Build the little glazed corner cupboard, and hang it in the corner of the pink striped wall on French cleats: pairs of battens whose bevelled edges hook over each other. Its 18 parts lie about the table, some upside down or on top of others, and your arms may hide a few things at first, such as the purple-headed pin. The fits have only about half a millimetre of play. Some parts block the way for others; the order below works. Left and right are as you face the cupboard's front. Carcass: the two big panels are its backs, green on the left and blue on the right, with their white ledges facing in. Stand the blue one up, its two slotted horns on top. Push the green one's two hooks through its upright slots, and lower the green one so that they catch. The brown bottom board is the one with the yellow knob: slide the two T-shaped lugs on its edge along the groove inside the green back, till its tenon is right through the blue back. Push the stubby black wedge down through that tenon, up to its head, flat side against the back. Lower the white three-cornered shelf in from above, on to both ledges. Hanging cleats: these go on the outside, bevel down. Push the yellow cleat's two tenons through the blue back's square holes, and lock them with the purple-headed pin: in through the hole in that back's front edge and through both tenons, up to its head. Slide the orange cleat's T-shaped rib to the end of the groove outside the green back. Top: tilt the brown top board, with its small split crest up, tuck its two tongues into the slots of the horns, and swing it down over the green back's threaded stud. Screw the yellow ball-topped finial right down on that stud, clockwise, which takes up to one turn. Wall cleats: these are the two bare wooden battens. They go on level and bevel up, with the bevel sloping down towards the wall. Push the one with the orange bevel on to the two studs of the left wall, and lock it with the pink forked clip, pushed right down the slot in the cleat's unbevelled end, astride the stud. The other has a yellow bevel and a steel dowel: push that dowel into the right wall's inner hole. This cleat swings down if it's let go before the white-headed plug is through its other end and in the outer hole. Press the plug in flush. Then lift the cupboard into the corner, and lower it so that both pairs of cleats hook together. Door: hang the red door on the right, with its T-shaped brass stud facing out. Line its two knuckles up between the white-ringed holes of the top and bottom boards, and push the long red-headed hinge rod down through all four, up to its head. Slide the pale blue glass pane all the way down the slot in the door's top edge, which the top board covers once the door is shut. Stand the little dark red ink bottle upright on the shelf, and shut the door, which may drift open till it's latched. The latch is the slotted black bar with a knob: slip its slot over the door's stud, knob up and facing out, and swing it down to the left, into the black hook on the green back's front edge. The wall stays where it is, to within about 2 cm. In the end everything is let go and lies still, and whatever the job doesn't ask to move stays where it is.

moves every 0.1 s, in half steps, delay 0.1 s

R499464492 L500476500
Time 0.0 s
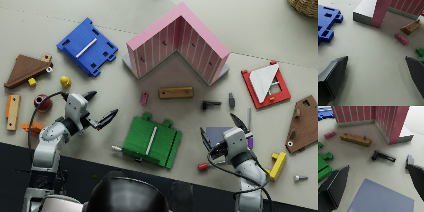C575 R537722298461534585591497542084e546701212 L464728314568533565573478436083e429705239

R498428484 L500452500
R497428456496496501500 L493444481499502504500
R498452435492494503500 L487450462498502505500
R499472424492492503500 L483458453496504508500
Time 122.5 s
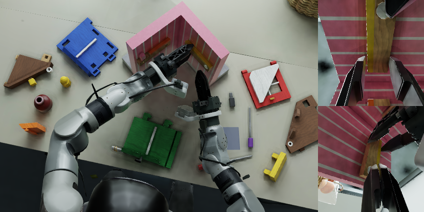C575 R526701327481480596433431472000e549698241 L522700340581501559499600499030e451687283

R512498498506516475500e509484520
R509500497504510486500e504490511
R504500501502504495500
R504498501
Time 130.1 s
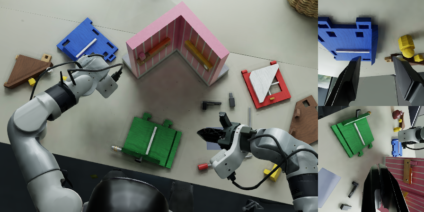C575 R522694285425563522455427552000e568658233 L447721336465587536431502428044e436666285

L485500518
L485500518
L483500519
L488498513
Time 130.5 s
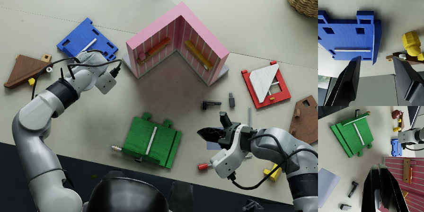C575 R522694285425562523455427552000e568658233 L445722338464586535431501427044e437667285

L490498508
L493496505
L493496505
L492496503
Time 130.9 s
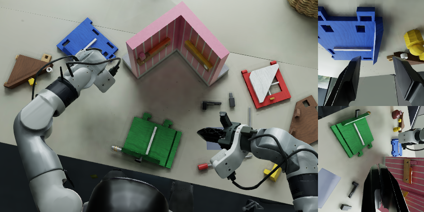C575 R522694285425562523455427552000e568658233 L445722339464586535431501427044e438667286

L494496502
L496498501
L496498501
L496498501
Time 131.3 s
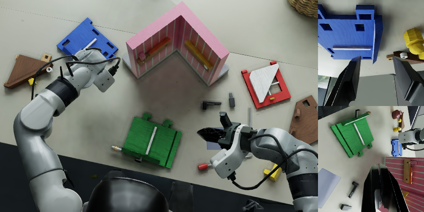C575 R522694285425562522455427552000e568658233 L444722339463586535432501427044e438667286

hold
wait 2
L494514506
L491526510
L488528508
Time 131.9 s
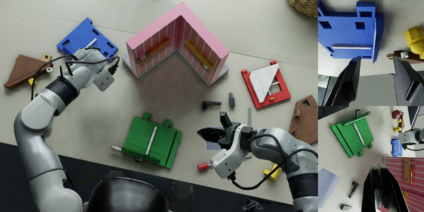C575 R522694285425562522455427552000e568658233 L444722340463586536432501427044e439667286

L489528506
L491524503
L492524503
L490520501
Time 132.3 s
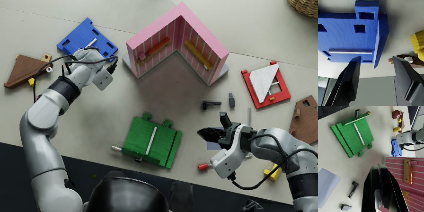C575 R522694285425562522455427552000e568658233 L442726342464586536432502426044e440670286

L492520501
L492516501
L494518500
L492520501
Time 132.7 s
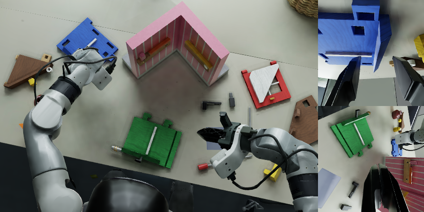C575 R522694285425562522455427552000e568658233 L441728343464586536432502426044e442671286

L493516498
L495510498
L496508495
L496506495
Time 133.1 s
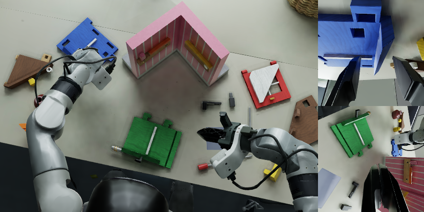C575 R522694285425562522455427552000e568658233 L441730343464586536432502426044e443672287

L496506495
L496508495
L497506497
L497504499
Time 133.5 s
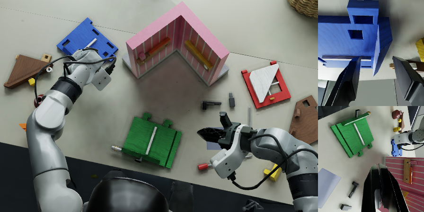C575 R522694285425562522455427552000e568658233 L440730343463586535432501426044e443672287

hold
L502500499498500501460
L502500499498500501460
L500500500498500501469
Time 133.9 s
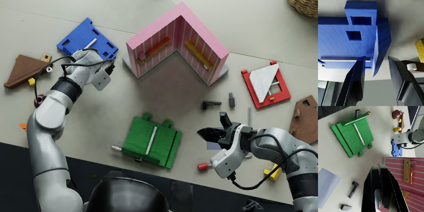C575 R522694285425562522455427552000e568658233 L441731343463586535432501427021e443672287

L497500499498500501489
L499500498500500500490
L499500498500500500490
L500500500500500500490
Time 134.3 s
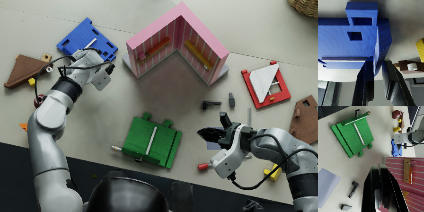C575 R522694285425562522455427552000e568658233 L441731343463586535432501427010e443672287

hold
hold
hold
hold
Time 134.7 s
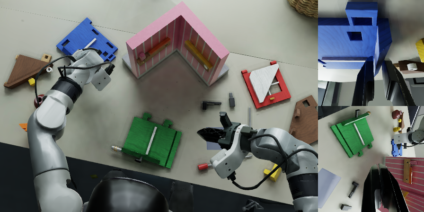C575 R522694285425562522455427552000e568659233 L440731343463586535432501427010e443672287

R486514503499500498524 L500488500
R471526508499500498524 L500474500
R475524509499500498517 L506452492501500491490
R489514504 L514436486504502482490
R501506502 L527436469506502468490
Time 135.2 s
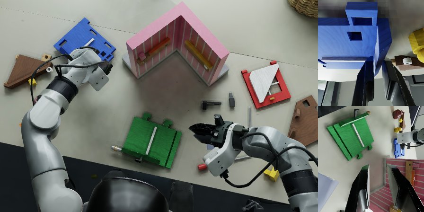C575 R519697286425562522455428553023e568660235 L439726341464587533432500426010e439669286

L544446457504506458490
L551450446500506453490
L556452442498508452490
L559454439492508454490
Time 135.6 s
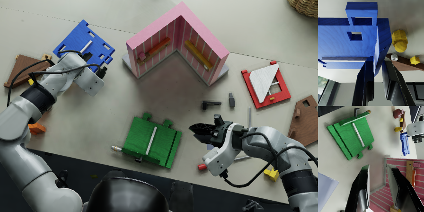C575 R519697286426563523455428553023e568660235 L442717331485593533434515427010e426662279

L558454437488508455490
L545466461493506468490
L544466457491506474490
L547464452487504475490
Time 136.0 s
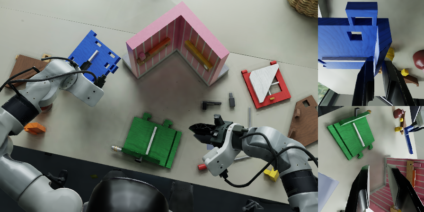C575 R519697286426563523455428553023e568660235 L449712322503596526436522427010e420659273

L538466459488502479490
L545466459486504479490
L548464451484504480490
L551462446483504481490
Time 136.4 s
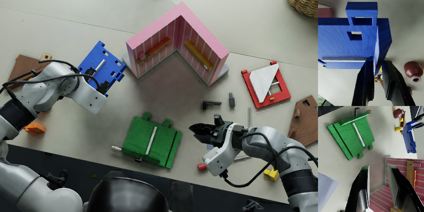C575 R519697286426563523455428553023e568660235 L454708313514598515437520425010e419657271

L556464442480506486490
L560466441480506490490
L558470443478504493490
L560476443480504497490
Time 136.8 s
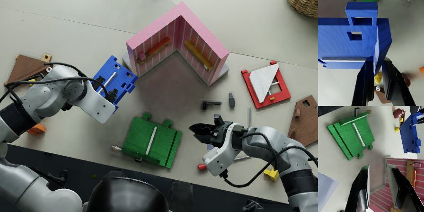C575 R519697286426563523455428553023e568660235 L462703304518598503437514424010e420655272

L563482444479504501490
L562484446482504502490
L564492452484502503490
L566498453485500505490
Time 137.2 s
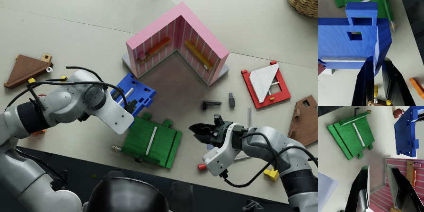C575 R519697286426563523455428553023e568660235 L472701294516598490434503425010e426655277

L571500454486500507490e567482540
L567506461487498507490e567482534
L557514469491498505490
L547518477492496503490
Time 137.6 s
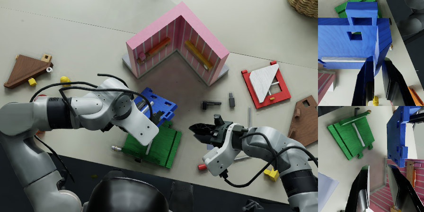C575 R519697286426563523455428553023e568660235 L484702286512598482432494426010e436653284

L541510485496498501490
L528502494
L525500498
L523502498
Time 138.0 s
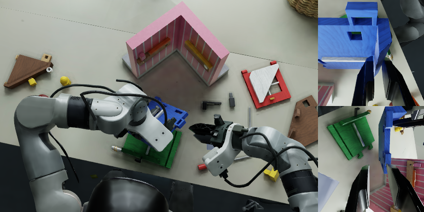C575 R519697286426563523455428553023e568660235 L490705283509597478433490426010e444653287

L527502497501500497490e525490504
L523502498e522490503
L520502497
L521504495499500498490
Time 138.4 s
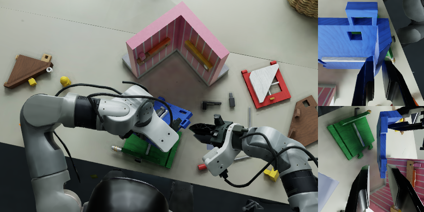C575 R519697286426563523455428553023e568660235 L493706283509597479433490426010e447653287

L522502496
L518502498
L513498500
L509496501
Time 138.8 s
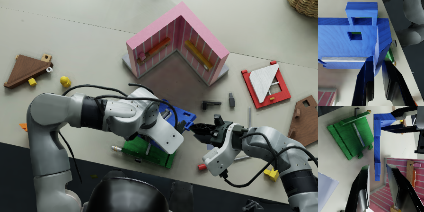C575 R519697286426563523455428553023e568660235 L495707282508597478434489426010e450653288

L506496500
L506496500
L506496500
L506496500
L506496500
L504498499
